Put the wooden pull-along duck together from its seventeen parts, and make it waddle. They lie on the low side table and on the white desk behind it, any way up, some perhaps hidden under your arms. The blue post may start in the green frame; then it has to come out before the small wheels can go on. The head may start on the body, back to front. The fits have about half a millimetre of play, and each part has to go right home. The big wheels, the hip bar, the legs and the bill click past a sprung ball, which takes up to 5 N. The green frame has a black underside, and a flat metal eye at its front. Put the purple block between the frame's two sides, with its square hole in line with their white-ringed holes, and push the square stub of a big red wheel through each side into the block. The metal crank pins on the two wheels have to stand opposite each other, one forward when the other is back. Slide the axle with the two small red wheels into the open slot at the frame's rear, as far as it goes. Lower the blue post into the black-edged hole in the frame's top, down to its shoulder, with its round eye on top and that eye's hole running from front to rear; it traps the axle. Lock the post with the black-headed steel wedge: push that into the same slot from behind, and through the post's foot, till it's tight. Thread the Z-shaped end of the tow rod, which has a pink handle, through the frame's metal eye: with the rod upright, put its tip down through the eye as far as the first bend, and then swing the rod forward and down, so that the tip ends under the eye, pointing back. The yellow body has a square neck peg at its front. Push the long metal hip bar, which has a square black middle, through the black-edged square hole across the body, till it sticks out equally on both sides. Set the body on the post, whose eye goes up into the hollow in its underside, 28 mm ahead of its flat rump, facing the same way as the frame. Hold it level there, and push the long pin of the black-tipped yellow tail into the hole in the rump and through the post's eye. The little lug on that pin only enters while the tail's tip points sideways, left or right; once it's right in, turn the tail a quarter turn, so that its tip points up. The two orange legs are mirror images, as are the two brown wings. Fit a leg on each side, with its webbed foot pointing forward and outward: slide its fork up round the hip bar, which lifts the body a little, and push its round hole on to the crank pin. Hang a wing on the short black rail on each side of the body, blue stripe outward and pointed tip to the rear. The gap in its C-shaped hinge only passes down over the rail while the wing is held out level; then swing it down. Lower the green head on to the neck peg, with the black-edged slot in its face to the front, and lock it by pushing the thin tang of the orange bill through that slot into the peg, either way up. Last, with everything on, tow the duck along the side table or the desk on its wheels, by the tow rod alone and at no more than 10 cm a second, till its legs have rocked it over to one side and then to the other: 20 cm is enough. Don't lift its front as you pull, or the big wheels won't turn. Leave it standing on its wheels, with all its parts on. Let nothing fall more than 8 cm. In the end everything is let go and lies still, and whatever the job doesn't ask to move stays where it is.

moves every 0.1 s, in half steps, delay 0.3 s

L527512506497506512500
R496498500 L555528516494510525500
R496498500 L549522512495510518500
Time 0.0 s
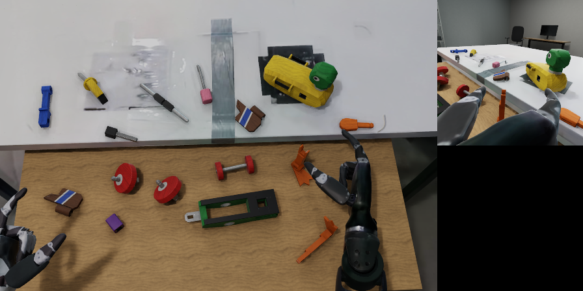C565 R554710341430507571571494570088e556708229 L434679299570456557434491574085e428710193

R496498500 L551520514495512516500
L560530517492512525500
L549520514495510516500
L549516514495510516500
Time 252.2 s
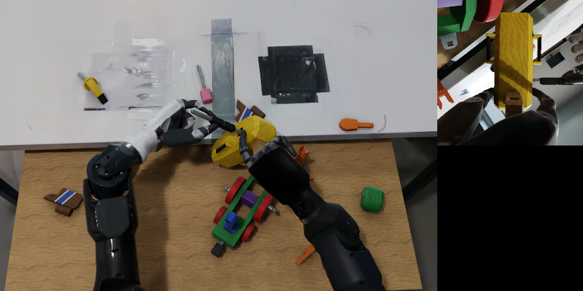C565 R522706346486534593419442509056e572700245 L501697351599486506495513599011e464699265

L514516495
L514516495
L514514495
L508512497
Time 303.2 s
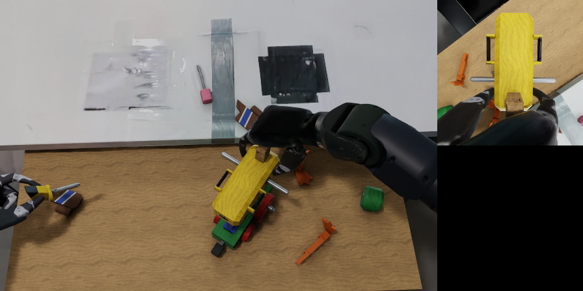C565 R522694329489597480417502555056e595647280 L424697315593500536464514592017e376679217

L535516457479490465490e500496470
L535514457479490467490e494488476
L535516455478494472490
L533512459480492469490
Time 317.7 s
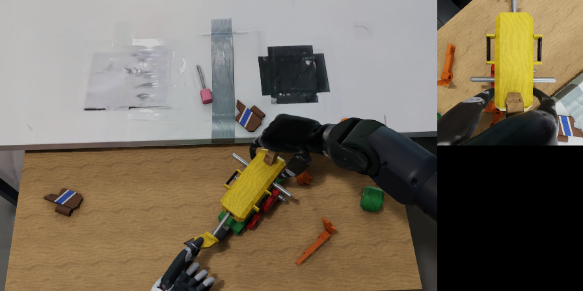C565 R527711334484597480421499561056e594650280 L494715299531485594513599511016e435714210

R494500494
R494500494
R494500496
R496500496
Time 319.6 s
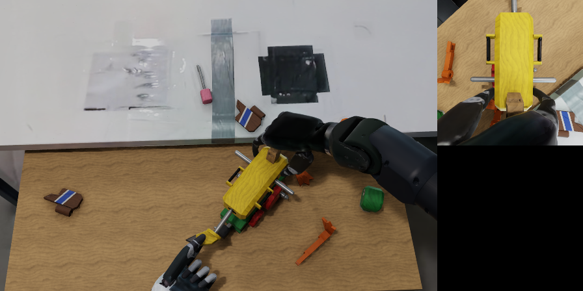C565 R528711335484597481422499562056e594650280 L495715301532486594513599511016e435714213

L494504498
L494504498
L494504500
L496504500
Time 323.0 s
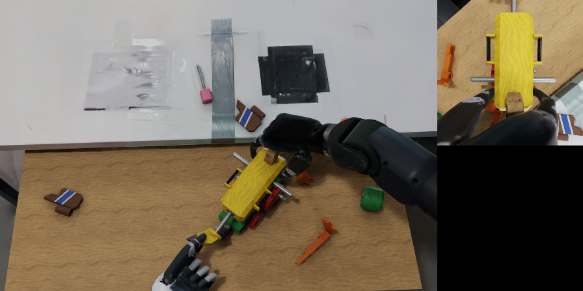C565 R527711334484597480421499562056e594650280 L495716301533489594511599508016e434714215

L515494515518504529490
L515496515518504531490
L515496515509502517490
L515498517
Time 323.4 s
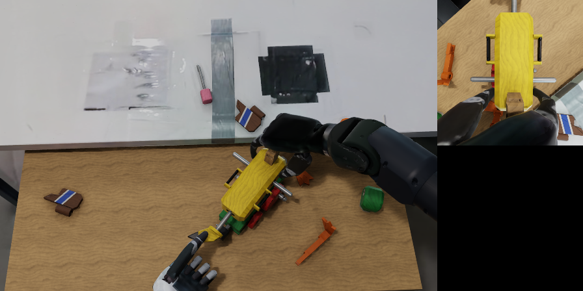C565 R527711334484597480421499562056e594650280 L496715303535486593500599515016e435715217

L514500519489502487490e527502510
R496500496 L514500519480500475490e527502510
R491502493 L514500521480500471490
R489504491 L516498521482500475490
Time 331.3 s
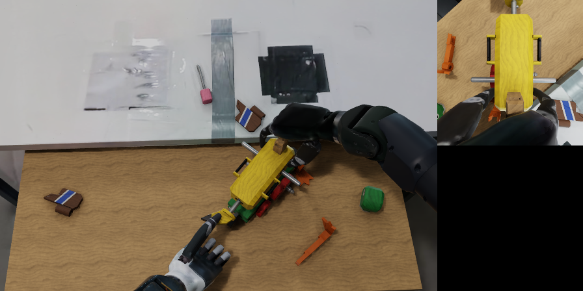C565 R532711340483596479422500563056e592649282 L502715311533488594499599513016e428710242

R493502492 L504496502e507506489
R493502492 L504498502e507506489
R493502492 L504498500
R491502493 L504498500
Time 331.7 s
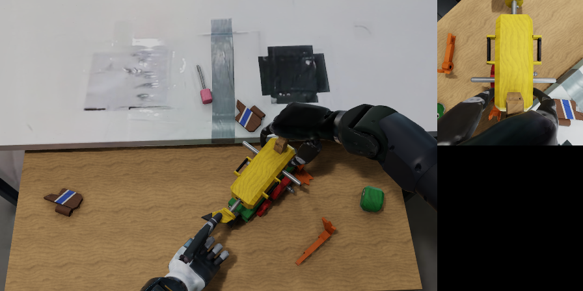C565 R532710340483596479423500563056e592649282 L502715311536484592493598519016e426708245

R493502492 L504498500
R493502492 L504498500
R493504492 L504498500
R493502492 L504498500
R493502492 L504496502
R491502493 L504498500
R493504492 L504498500
R493502492 L504498502
R493502492 L506496502
R493504492 L508496501500498500490
R493504492 L508494501e544524444
R491502493 L510494501500498502490e600542386
R489504491 L506500498487494487490e600534392
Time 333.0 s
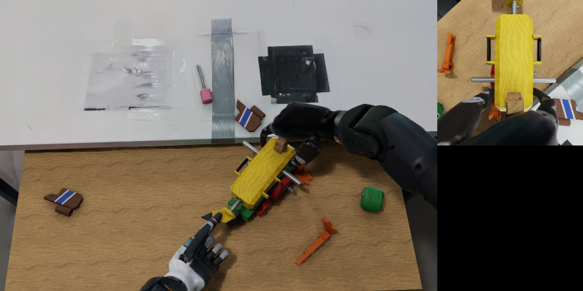C565 R532710340483596479423500563056e592649282 L502715311536484592492598520016e428710242

R487504487 L504508494471492468490e550512452
R489504489 L502504500476496470490e489498511
R489502491 L500500504484500479490
R491502493 L504494506500502500490
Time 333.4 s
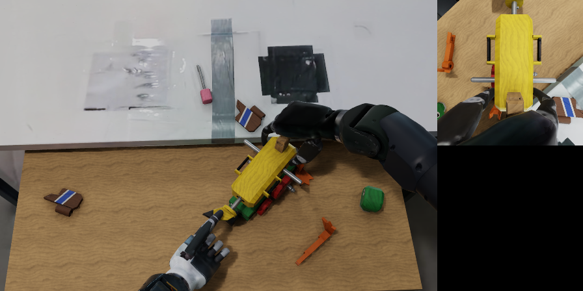C565 R533710341483596479423500564056e592649282 L503715312535486593495598517016e440714229

R489502493 L507492508511502513490
R489502491 L508490505520502525490
R489502491 L508488505524502530490
R489502491 L512490501516502521490
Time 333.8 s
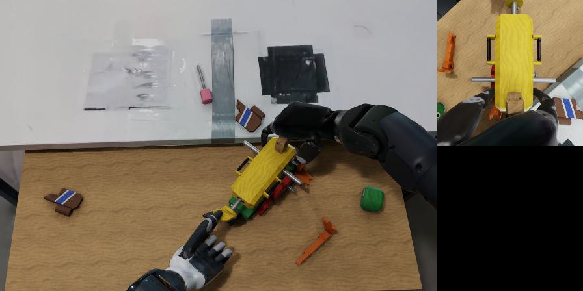C565 R533710340483596479423500564056e592649282 L503715312533490594504600509016e438714231

R489504487 L514494497502498506490e598512424
R487504485498494502490 L513498493491496485490
R489504489 L510500495486498479490e519500486
R489502491 L508500497486500479490
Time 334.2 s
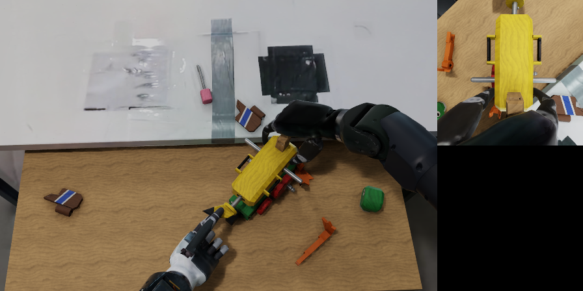C565 R533710341483596480423500564056e592649282 L503714313537484591486596523016e443715228

R489502491 L508502497486500479490e517500491
R489502489 L506502500482500475490e490500507
R489502491 L502502502480502473490
R491502491 L502498502489504487490
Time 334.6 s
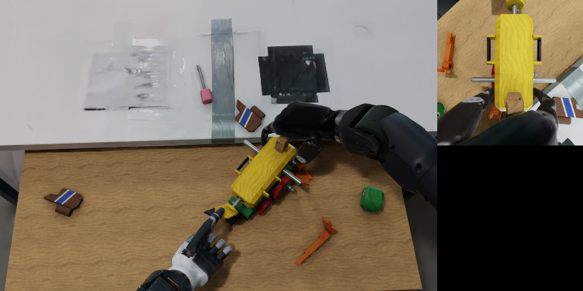C565 R533710341483596479423500564056e592649282 L503715313534488593496599515016e451715223

R491502491 L502496504e445494544
R491502491 L504494504504504506490e489498513
R491504491 L502496504e508502495
R491504491 L504496502e513502491
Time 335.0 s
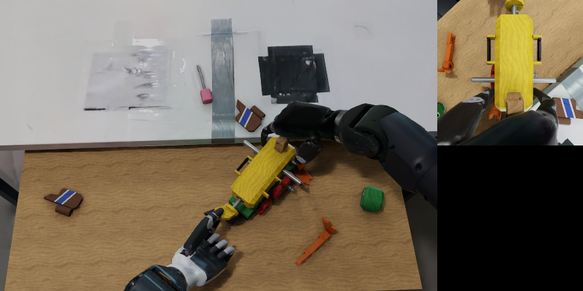C565 R532710341483596479423500564056e592649282 L503715313531493595511599504016e442714229

R491502491 L504496502e515502489
R491502491 L504496502e515502489
R491502491 L504496502e515502489
R491504491 L504496502e517504487
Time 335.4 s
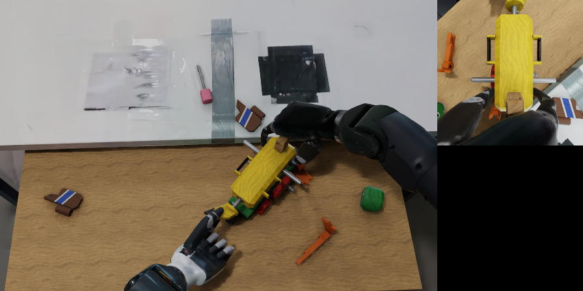C565 R532710341483596479423500564056e592649282 L503715313532493594510599505016e438714232

R491504491 L504496502e517504487
R491502491 L504496502e517504487
R491502491 L504496502e517504487
R491502491 L504496502e517504487
R491504491 L508494503511500509490e491496517
R491502491 L512490505520500521490e495496518
R491502491 L514490505524502526490
R489504489 L514492505524502526490
R487504489 L512494505513500513490e548508470
R487504487 L514496503e546506472
R487504485498494502490 L514496503489500483490
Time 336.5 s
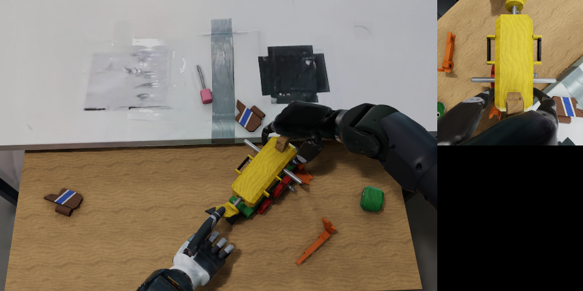C565 R533710341483596480423500564056e592649282 L504715314533486593495598517016e438713234

R487504485498494502490 L512496501482502473490
R485504485498494502490 L510498503480502471490
R485504485498494502490 L508498505480500473490
R485502487498494502490 L513496511489500483490
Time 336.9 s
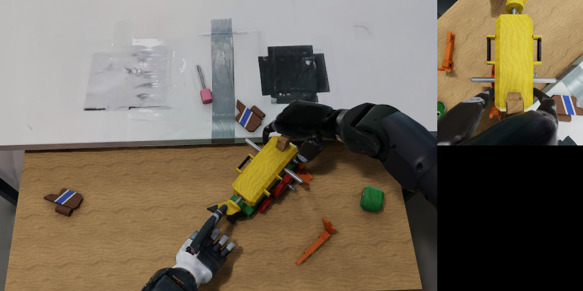C565 R533710341483596480424500564056e592649282 L505715315533486594496599516016e443714231

R485504485498494504490 L517494515
R485504485498494504490 L517494515
R483504483498494504490 L517494513
R481504483498494504490 L517494513
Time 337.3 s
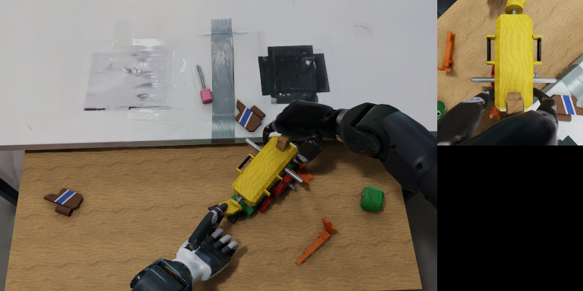C565 R533710341483596480424500564056e592649282 L505715316531493595510599504016e442714233

R481504483498494504490 L517492515
R481504481498494504490 L519494515
R481504481498494504490 L517494509
R478504480496492504490 L512494505
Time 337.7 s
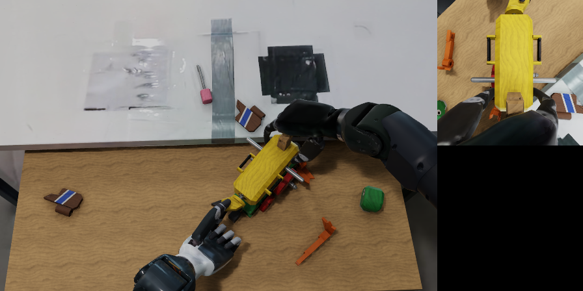C565 R534710342483597480424500565056e592649281 L507715318532492595509599505016e443713235

R476506480496492504490 L510494503
R476506478496492504490 L510494503
R476506478496492504490 L510494503
R476506478496492504490 L510494503
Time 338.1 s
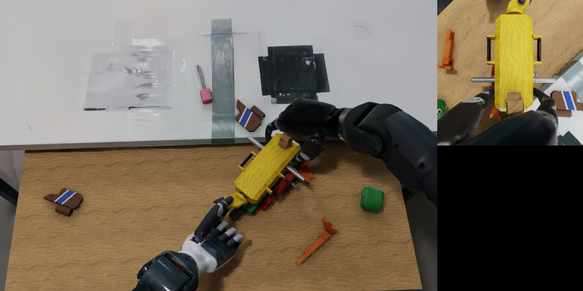C565 R535710342483597481424500565056e592649281 L508715319532492595509599505016e444713236

R476506478496492504490 L510494503
R476506478496492504490 L510494503
R476506478496492504490 L510494503
R476506478496492504490 L510494503
R476506478496492504490 L510494503
R476506478496492504490 L510494501
R476506478496492504490 L510494503
R476506478496492504490 L508496503
R476506478496492504490 L506498506
R476506478496492504490 L513496509
R476506478496492504490 L517496513
R476506478496492504490 L519494515
R474506476496490504490 L521494514
R470506474496490504490 L517494511
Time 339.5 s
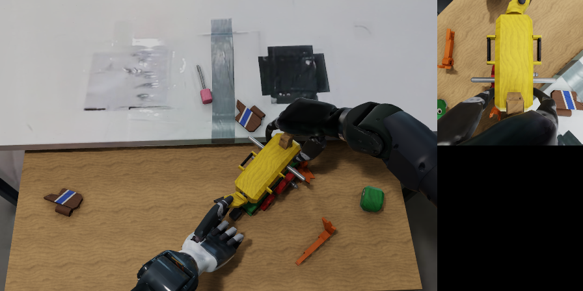C565 R535710343483597481425500566056e592649281 L508715319532492594510599505016e444713237

R468506472496488504490 L515496509
R468506470496488504490 L512496505
R468506470496488504490 L512496505
R468508470494488504490 L512496505
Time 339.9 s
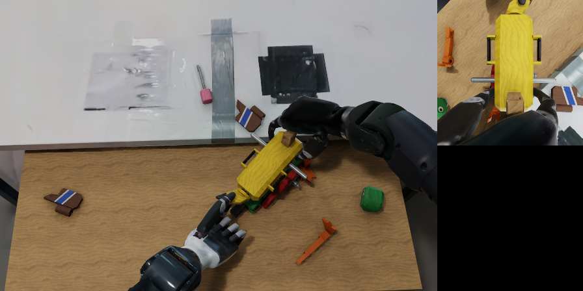C565 R536710343483597482426500567056e592648281 L509715321532493595510599505016e445713238

R468508470494488504490 L512494505
R468508470494488504490 L510494505
R468506470494488504490 L510496503
R468508470494488504490 L512496503
R468508470494488504490 L512496503
R468508470494488504490 L510496505
R468508470494488504490 L510496505
R468508470494488504490 L512496503
R468508472492488507490 L512494503498502498490
R468508472491488509490 L510492503496502500490
R468508472491488509490 L510490503494502500490
R468508472489488509490 L510490503498504506490
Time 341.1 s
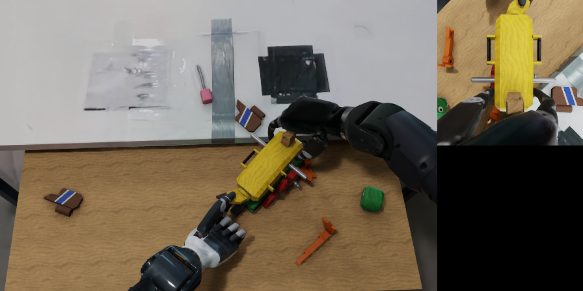C565 R536710343483597482426500567056e592649281 L509715321532493595510599504016e444712240

R468508470490490507490 L502490502501506508490
R465508467492488507490 L500494496502504506490
R461508461494488506490 L497494490e483494507
R459506459494488504490 L495496486
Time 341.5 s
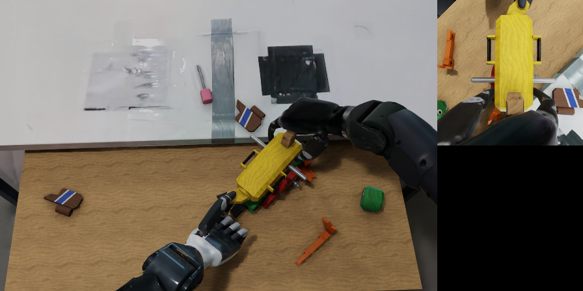C565 R536711343481596478426500567056e591649282 L509715321530498595510599499016e437709249

R456506455494488504490 L493496483
R456506455496488504490 L493496483500502500490
R463506461496490506490 L499496488
R465508461496490506490 L499496490
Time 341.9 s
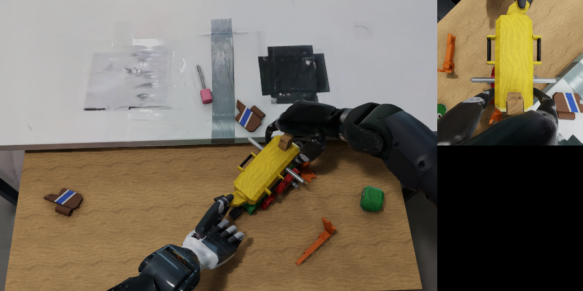C565 R534711341481595477426501567056e592649282 L507715319531498595508600499016e433707252

R463508461494490504490 L499494490
R463508461494488504490 L497496488
R463508459494488504490 L497496488
R461508459494490504490 L497496486
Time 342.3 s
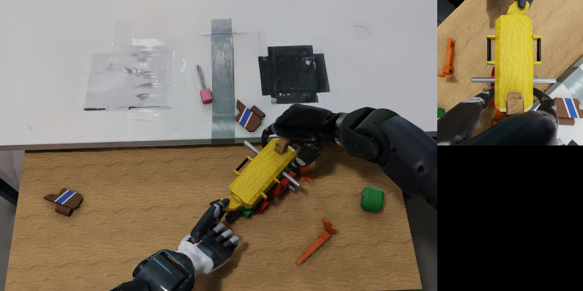C565 R532711339480596478426500567056e593649281 L506715317532498595508600500016e430707251

R463508459494490504490 L499496488
R467508462494490504490 L503496492
R471508466494490504490 L506496496
R471508468496490504490 L508494495
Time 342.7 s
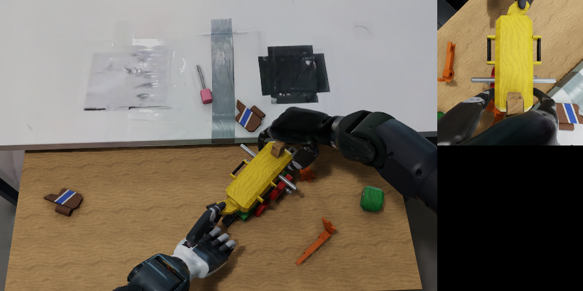C565 R530711338481595477425501567056e593649281 L504715316532498595508600499016e429707249

R471508468496490504490 L508494495
R472508470494490504490 L508494497
R474508470494490506490 L508494497
R472508470494490506490 L510492497
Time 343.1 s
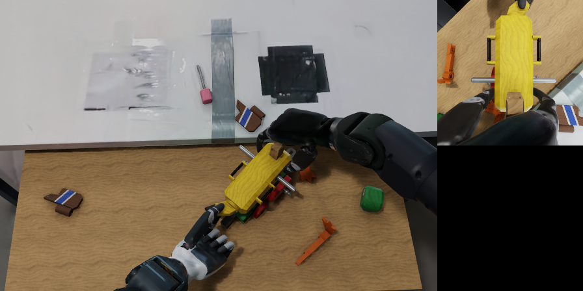C565 R530711337481596478425501567056e593649280 L503715315532498595508600499016e428708249

R472508470494490504490 L510494497
R472508470494490504490 L510494497
R474508470494490504490 L510494497
R474508470494490504490 L508494497
R472508470494490504490 L510494497
R472508470494490504490 L510492497
R500500500500500500490 L500500500
hold
R498502496
R496502496
R493502492
R491502491
R489502487 L500502504515500507490
R487502483 L500504506527500516490
R485502483 L502502504530500524490e522516468
R485504485 L504498502526500526490e533520465
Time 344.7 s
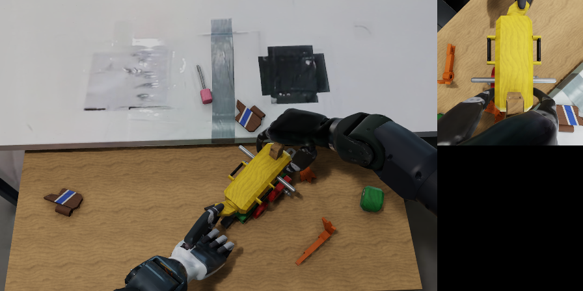C565 R530710337481596478426501567056e594649280 L503715315532496595507600501016e428708248

R485506483498494502490 L506500500522498524490
R485506483498494502490 L506500498522498524490
R485506483498494502490 L506500498522498526490e555524436
R485506481496494502490 L506502494520496525490e550520442
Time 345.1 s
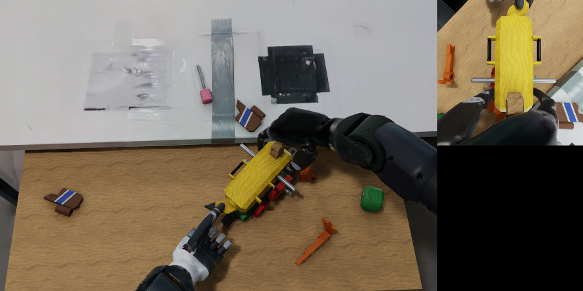C565 R530710337481596479427501568056e594649280 L503715316535483592491597521016e431710244

R485506481496494502490 L506502494520496523490
R483506481496494502490 L508502495520496525490
R485506481498494502490 L506502496520496529490e532508469
R485506481498494502490 L508502495520496529490e537508461
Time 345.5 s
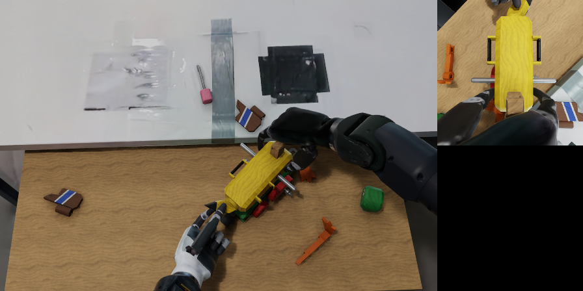C565 R530710338481596479427500569056e594649280 L504714316538475589472588537016e438713235

R485506483498492502490 L508504493520496527490
R485504485498492502490 L508504495520498527490
R485504485496492502490 L508504495520498527490e526504470
R485502487496492502490 L506504498522498526490e531504461
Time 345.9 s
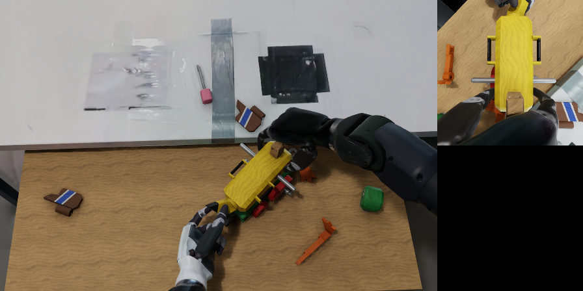C565 R530710338481596479427500569056e594649280 L504713315542468585454573550016e443714230

R483502485498492502490 L504506494520496525490
R485502487498494502490 L504506496520498527490
R487502487498494502490 L504508496522498526490
R487502489498494502490 L504508498524498528490e522502474
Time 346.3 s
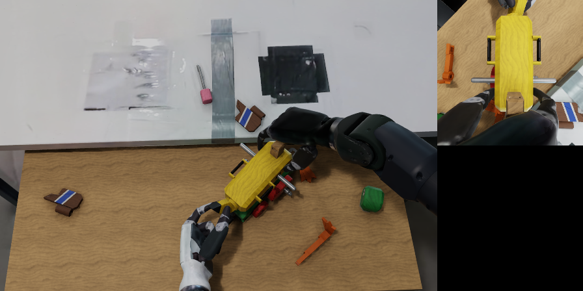C565 R530710338481596479427500568056e594649280 L505713315548463580440553560016e446715226

R489502491498494502490 L502508500522498528490e528502468
R489502489498494502490 L504508496520498525490
R489502489498494502490 L504508496520498527490
R489500489498494502490e496492504 L504508496522498528490e515500489
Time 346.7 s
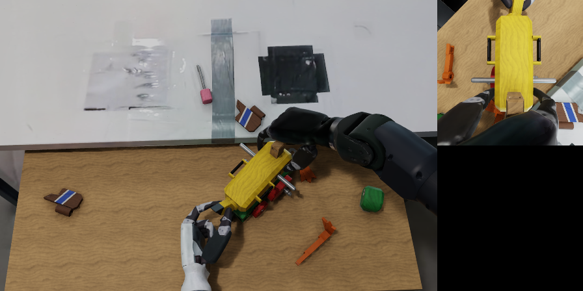C565 R530710338480596478427500568056e594649280 L505712314555459573432528567016e448715224

R489500489e498492504 L502508500513498517490e515500487
R491500491500494500490 L502510500
R489500489 L502506500
R489500489 L502506498
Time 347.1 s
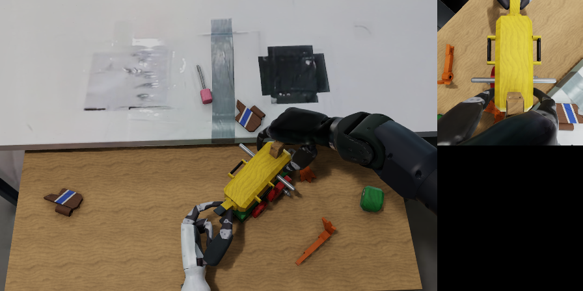C565 R530710338480595478427500568056e593649281 L506712314561459567428504569016e450715222

R489500489 L502506498
R491500489 L502506498
R489500489 L502506500
R489500489 L502506500
R489500489 L502506498
R489500489 L502506500
R491500489 L502506498
R491500489 L502506498
R489500489 L502506500
R489500489 L502506500498502500517
R489500489 L502506498498500500517
R489500489 L502506498498500500512
L498506498
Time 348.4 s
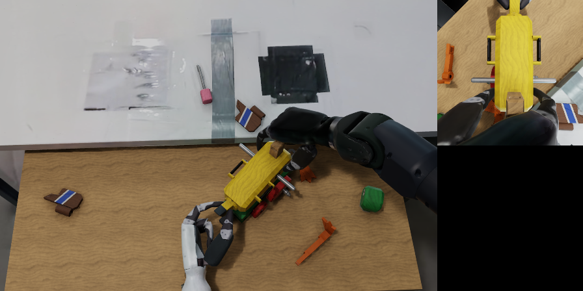C565 R530710338480596478426501568056e593648281 L506712314561458567427504569016e451715222

L500506500
L500504500
L500504498
L493510490
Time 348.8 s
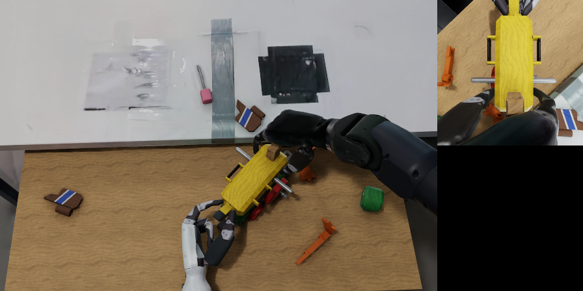C565 R528711336480595477425501566056e593648281 L506712314562458567428504569023e451715221

L487512485
L483514481
L487512485e504500468
R506498506 L487514487e507500465
R509498509 L483516485
R509498509 L483514483
R509498509 L483512485
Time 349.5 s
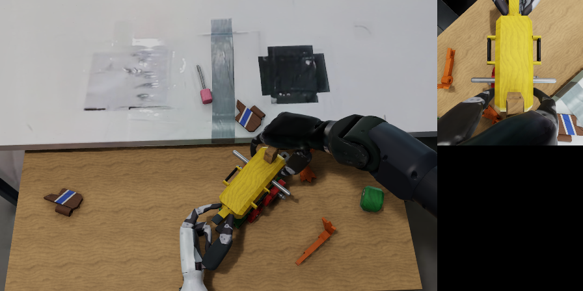C565 R527711335480595476424500565056e593648281 L505713312562458566428503570023e451715219

R509498507 L485508487
R506498506 L487504491
R504500506 L492502495
R502500504 L494500496
